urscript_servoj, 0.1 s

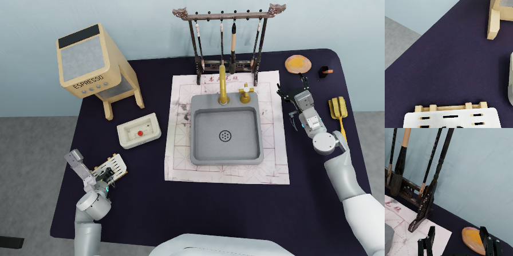R joints 12 34 -25 -81 14 -7 -2, 604 -225 128, 95 30 -8, 31 -88 36, 72. L joints 45 26 -27 -123 -67 36 41, 252 508 22, 50 41 -77, 63 -78 -1, 16. Camera 156 -4 860, 33 17 -93, 7 -99 -16
servoj([0.2067, 0.5920, -0.4338, -1.4074, 0.2467, -0.1208, -0.0324]) # right
rq_move(0) # right
servoj([0.7887, 0.4489, -0.4767, -2.1519, -1.1758, 0.6205, 0.7234]) # left
rq_move(199) # left

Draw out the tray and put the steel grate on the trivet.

servoj([0.7832, 0.4525, -0.4802, -2.1525, -1.1851, 0.6336, 0.7343]) # left
rq_move(155) # left
